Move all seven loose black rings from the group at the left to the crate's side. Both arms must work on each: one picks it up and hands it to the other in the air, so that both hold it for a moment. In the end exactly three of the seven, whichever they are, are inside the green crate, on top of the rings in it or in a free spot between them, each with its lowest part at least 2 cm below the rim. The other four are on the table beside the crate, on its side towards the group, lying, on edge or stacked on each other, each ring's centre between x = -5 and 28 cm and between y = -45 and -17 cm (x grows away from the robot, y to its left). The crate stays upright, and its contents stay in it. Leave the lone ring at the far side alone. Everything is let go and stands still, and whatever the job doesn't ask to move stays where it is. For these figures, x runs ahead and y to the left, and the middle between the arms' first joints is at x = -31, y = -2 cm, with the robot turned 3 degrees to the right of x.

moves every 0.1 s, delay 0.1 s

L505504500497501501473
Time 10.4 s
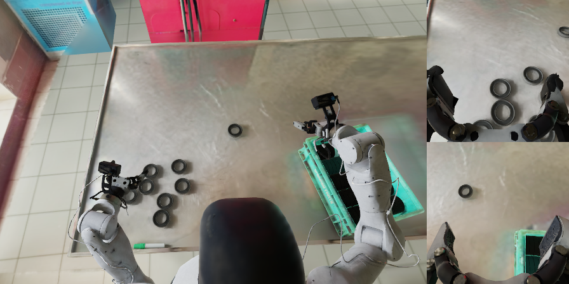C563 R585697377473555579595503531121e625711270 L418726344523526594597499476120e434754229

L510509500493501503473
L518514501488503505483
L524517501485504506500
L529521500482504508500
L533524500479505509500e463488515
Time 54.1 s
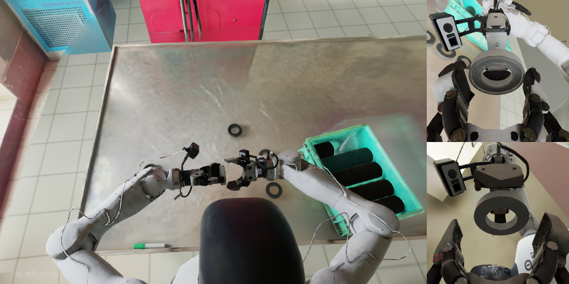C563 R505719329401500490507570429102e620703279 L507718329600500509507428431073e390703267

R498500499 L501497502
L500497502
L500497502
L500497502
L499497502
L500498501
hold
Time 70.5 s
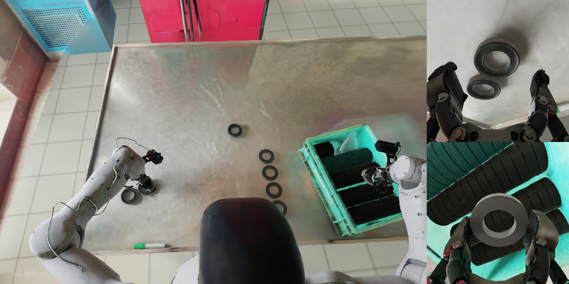C563 R657742334508595530597500474076e639697239 L421768337500600500577499436093e388686269

R501521499500500500490 L498516496500499501500
R500513499 L498510497
R499510500e501496497 L499508498
R500509500e501492497 L499508499e502494504
R501511498 L499509499e503493504
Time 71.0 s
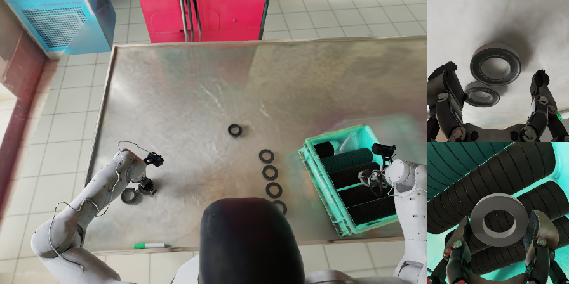C563 R657749334508595531597500474076e639699238 L421773336500600500578500437093e388687269

R500510498 L498506500
R500508499 L499505500
R500509499 L499506500
R500510499 L499507499
R500507499500500500519 L499505499499500501466
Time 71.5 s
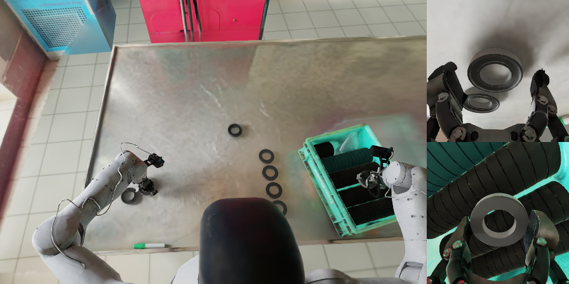C563 R657753334508595531597500474076e639698238 L421776336500600500578500437093e389686270

R500504499500500500519 L499503499499500501466
R500502499500500500515e501494499 L499502500500500500477
Re501492500 L500502498500501500486e501495501
R500501498 L500502498500501500486e501495501
R499502499 L500502498499501500486
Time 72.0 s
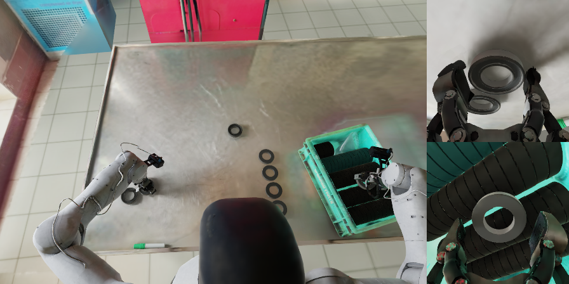C563 R657754333508595530597500474093e639697237 L420776337500600500577501437074e389686270

L500502498
L500502498
L500502498
L500502498
L500502498
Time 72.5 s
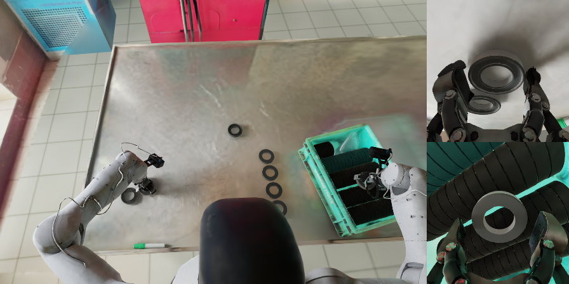C563 R657754333508595530597500474093e639697237 L421776337500600500577500437074e389685271

L500502498
L500502498
L500502498
L500502498
R500490500499500501509 L500495498
R500480500499500501509 L501487498500500499490
R500462501500500502506 L509477500501500494490
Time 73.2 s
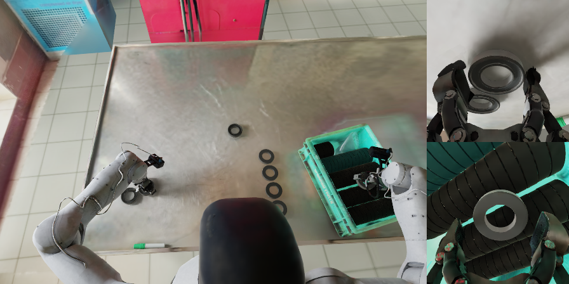C563 R657751333507595529597500474101e639694238 L421775336500600499577499436074e389684270

R497450501500501503500 L516471502502500490490
R478447502498502509500 L528474502502500486490
R459452501496503514500 L536479500502500483490
R446470499495504516500 L540483499503500482490
R442484497494505517500 L540485498503500482490
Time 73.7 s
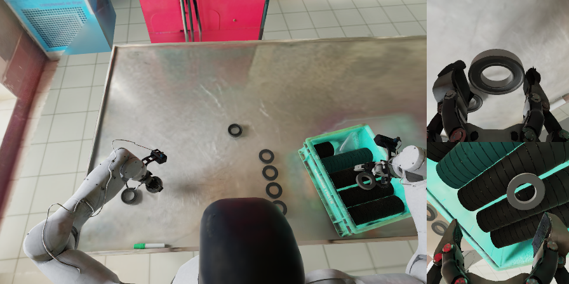C563 R644731334492596525594516470101e639685242 L434764336523597502576483437074e386683267

R434494496493503518500 L541486497502501482490
R435496497493503518500 L540485498502501482490
R433497497493503518500 L539484498502500482490
R434498497493504518500 L539482497502500482490
R434497496493503518500 L538481496502500482490
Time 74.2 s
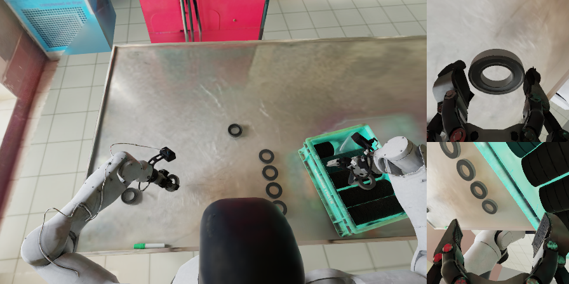C563 R610727333461591517581542460101e638678245 L455756334553584505566462436074e385685264

R434497496493503519500 L538480497502500482490
R433497497493503519500 L536479497502500482490
R433498496493504518500 L536478496502501482490e499514497
R433498496493503518500 L535477496502501482490e500515498
R433498495493503519500 L535476496502500481490
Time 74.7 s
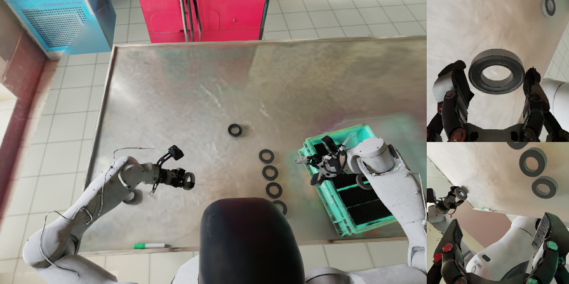C563 R572723332430571511556564447101e637677250 L476744333580560508549443434074e384689263

R433499496493503519500 L534475495502500481490
R433499495493503519500 L532475495502501482490
R433499495493503518500 L531474495502501482490
R433498494492503518500 L530473495502500481490
R432498494492503518500 L529472495501500481490
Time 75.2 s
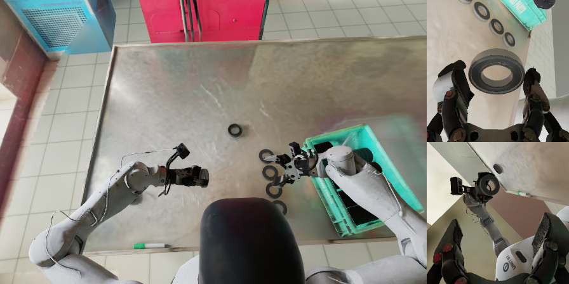C563 R541720332412546511530572437101e634676258 L490732331594533509530433432074e385694264

R432499494493503518500e486506532 L528472494501501481490
R439501493494502514500e485508531 L525474495502501483490
R446502493495501511500 L523478496502501486490e507518504
R458501494497500506500 L520485497501500491490e507516505
R468502494 L518490498501500493490
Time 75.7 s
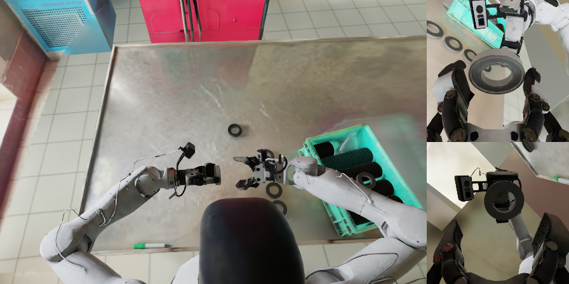C563 R511719331404523513508571430101e627677272 L503720330599505510510429430074e388699266

R480500497 L512495499501500497490
R487500498 L508498500
R495500499 L504499501
L502499500
hold
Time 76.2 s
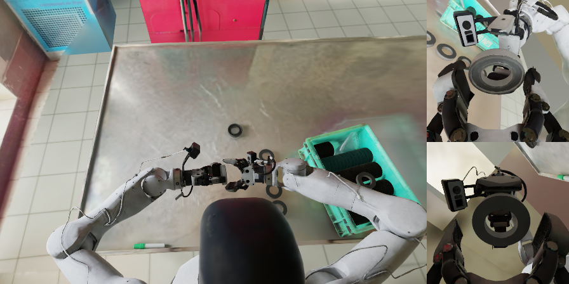C563 R504719330403523512508570429101e623676277 L508718329600501510507429430074e390702268

hold
hold
R500500501501500500460
R500500501500500500460
R500500500500500500470
R500499500500501500485
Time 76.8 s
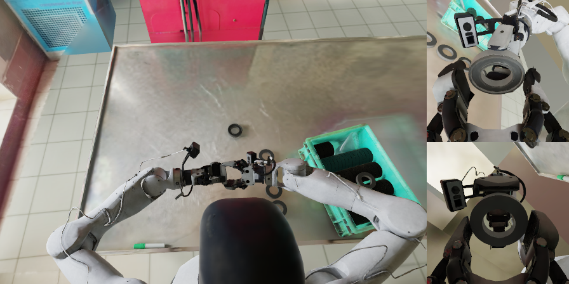C563 R504719330403523512508570429076e623676277 L508718329599501510507429430074e390702268

R500499500500500500485
R500499501500500501485
hold
hold
hold
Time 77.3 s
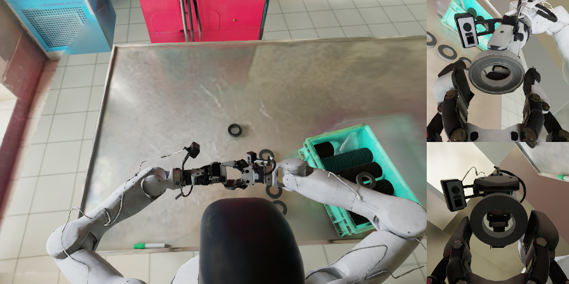C563 R504719330403523512507570429076e623676277 L508718330599501510508429430074e390702268

hold
L500500499500501500521
L499500499500501500521
R509500501501499498490 L492501500499500501516
R519501501502498496490 L483502501499499503500
R534502505505497492490 L474510500499499508500
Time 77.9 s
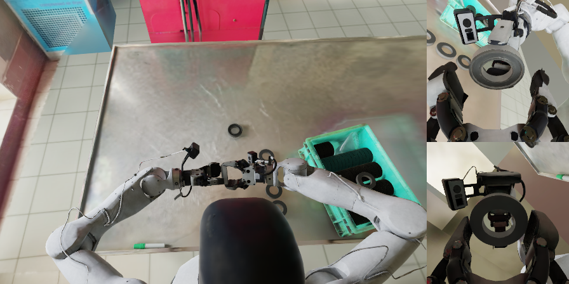C563 R506719330403524511509571430076e624676276 L506719329600502509508429430093e389701267

R544503507506496489490 L469516500499500513500
R554503511508495486490 L464523501498500517500
R560503512510494484490 L461525502498499519500
R563503513511494483490e512503480 L458526503499499519500
R563503513510494482490e510504483 L458525502499499519500
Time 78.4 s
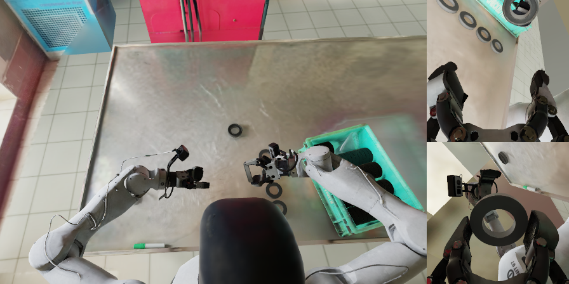C563 R530722332411545505534574442076e630675266 L490730328595529508526432432093e384695261

R561501513510494483490 L456525503498499520500
R561501512511493483490 L455524502498499519500e495497489
R562503512510493482490 L454523502499499519500e495499489
R562503512510494482490 L454522501499499518500
R562503512510494483490 L453521501498499518500
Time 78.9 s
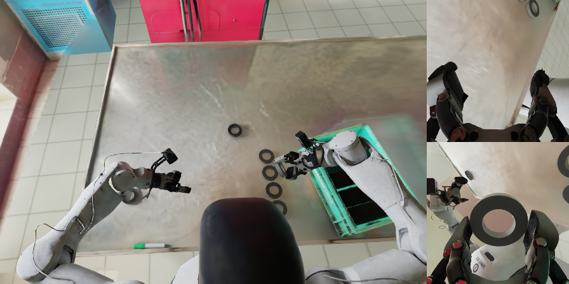C563 R562725337429570504564567461076e633674261 L468743327579561506548443433093e381692255

R562503511510493483490 L452519502498499519500
R562504511510493482490 L451518501499499519500
R562503511510494482490e503501494 L450517501499499518500
R561503511510494482490e503502494 L449516500498499518500
R561503511510493483490 L449515500498499518500
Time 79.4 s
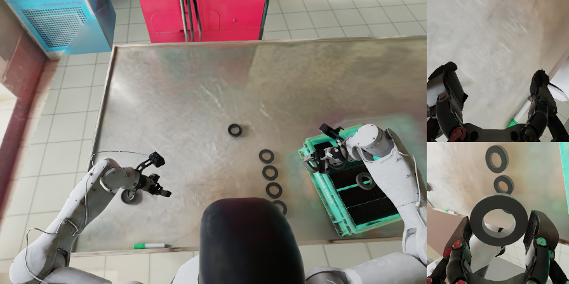C563 R593727342454588510586547482076e633672258 L443754327555584504565461435093e379689253

R561504510510493483490 L448513500498499518500
R562504509510494483490 L448513500498499518500
R561505509510494483490 L448511500499499518500
R561505510510493482490 L448510499498499518500
R551512508508494485490 L456510498498499517500
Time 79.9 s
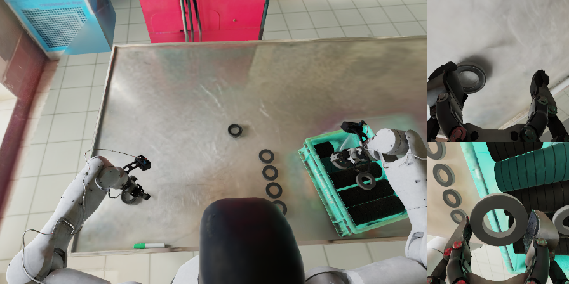C563 R624730347481596522598519502075e635673254 L417761327524597502575483436093e379688252

R541519506507495487490 L464510499499500515500
R523525502505497491490 L478510499499500511500
R508526500502499496490 L487510500499500508500
R500519500501499498490 L495508500499500505500
R501514499 L498506499499499503500
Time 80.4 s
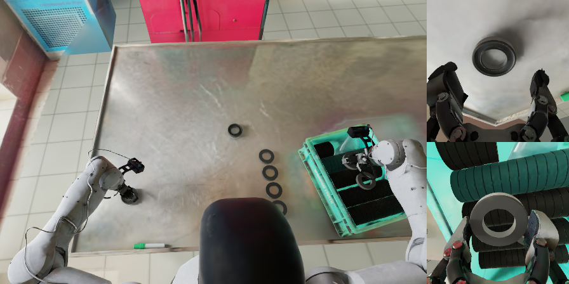C563 R638740349496595531600501510075e636677251 L404766327502600500577499436093e379688253

R500507499 L499503499
R501503499 L499502499
hold
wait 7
R500511500 L499508500
R501519499500501499490 L499514500500500501500
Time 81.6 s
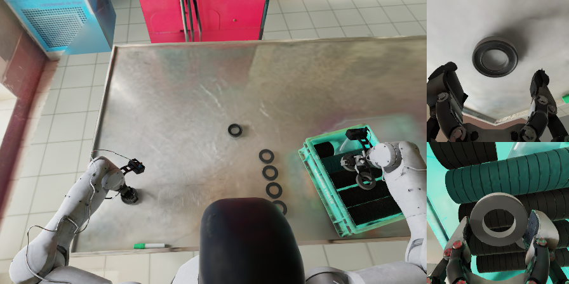C563 R638742349496595532600501510075e637678251 L403768327501600500577500437093e380688254

R501522497 L498516498
R500513498 L500509499
R500511499 L499507500
R500511500 L500507501
R500511499 L500508500
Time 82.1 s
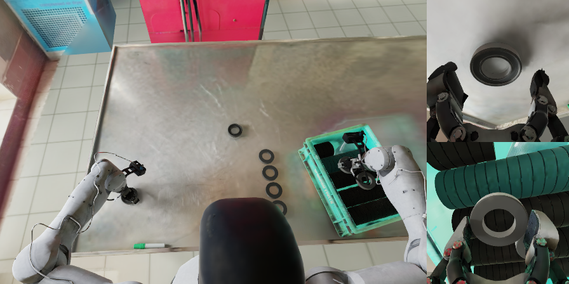C563 R639750349497595531600500509075e637680251 L403773326500600500577500437093e380689254

R500509499 L500506500e501495503
R500508499 L500506500e501494503
R500508499 L499504501
R500509500 L500504501
R500506500 L500502501
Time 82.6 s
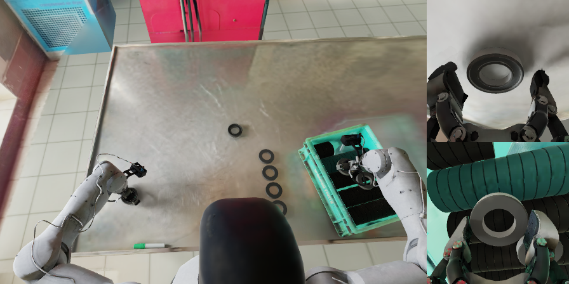C563 R639753349497595531600500509075e637680252 L402776326500600499577500436093e381689255

R500503499499500500519 L500501500500500500466
R499501500500500500519 L500501500500500500466
R499501500500500500516 L500501500500500500477
L501501500500500500484
L501501500500500500484
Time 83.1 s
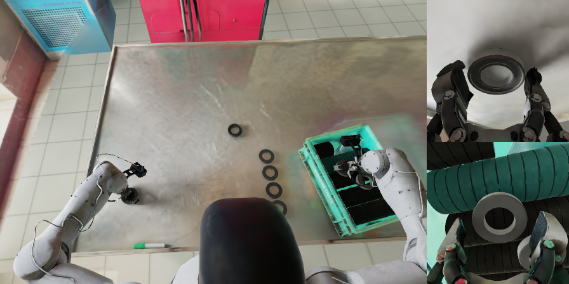C563 R639754349497595531600500509093e637680252 L402777326499600500577500436076e381689255

L501501500500500500484
R500491500499500500508 L501493500500500499490
R500482500499500501508 L502486500500500498490
R499463502500501502506 L511475501501500494490
R497451502500501503500 L520469504502500490490
R481446501497503508500 L533472505503501486490
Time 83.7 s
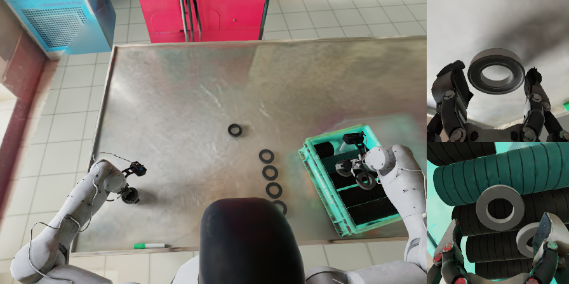C563 R638744347495596528600503508102e636678252 L407770326508600499577493437076e380687254

R465449498494506513500 L542478505503500483490
R452465496493507515500 L547483504503500482490
R445481495492507517500 L547484503503500483490
R441491492490507518500 L547485502502501483490
R441494491490507518500 L547484502502501482490
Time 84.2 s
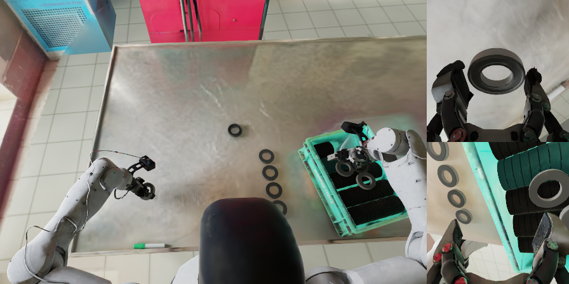C563 R617729345473595518596528494102e634673255 L428762327535594503573474436076e380687253

R441495490490506518500 L547483503503500482490
R441495490490506518500 L547482502502500482490
R440495491490507517500 L547480501502501482490
R440495491490507517500 L546479501503501482490
R440495490491507518500 L545478501502501482490
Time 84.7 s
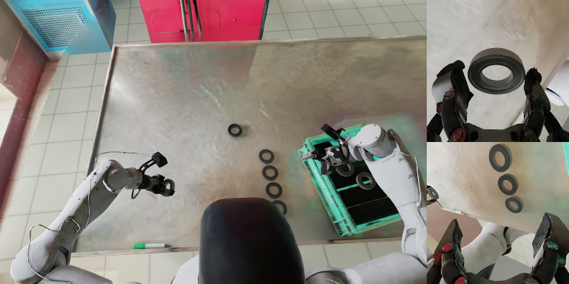C563 R583726340442581508577557471102e633674258 L454752328566575506560453435076e380689255

R441496490491507518500 L544477501502501482490
R441496489490507518500 L544475501502500482490
R441496489490506518500 L543474500502500482490e503514504
R441496489490506518500 L542473500503501481490e504516505
R441496489489507518500 L541472500503501480490
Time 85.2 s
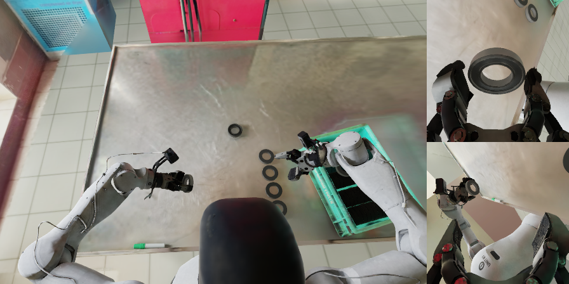C563 R553723337419559506549572451102e633678261 L476740329587549508541438433076e382693257

R440496489489507518500 L539472500502500481490
R440496488490506518500e497515510 L539471499502500481490
R439497488490506518500e495516513 L538470499502501481490
R438496488490507518500 L536470499502501481490
R443498488492505514500 L532473500502501483490
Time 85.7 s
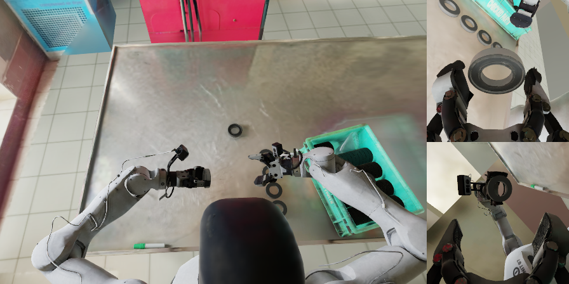C563 R526720334406534510520574435102e632682265 L494727329597520510521431431076e385699261

R449499488494503511500 L528477499502501485490e511520509
R461500491496501506500 L523483500501500490490e510518507
R469500493 L520489501501500493490
R480498497 L514493501501500497490
R487498497 L509496500
